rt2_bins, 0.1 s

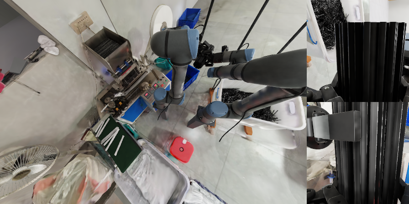R 411 -25 945, 23 87 -44, -12 -43 -90, 72. L 476 -68 945, -24 -87 -44, -11 -42 90, 74. Camera -305 32 1575, 30 29 -91, 36 -92 -18

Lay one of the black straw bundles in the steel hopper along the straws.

0 128 128 128 128 128 129 1 128 128 128 128 128 128 157
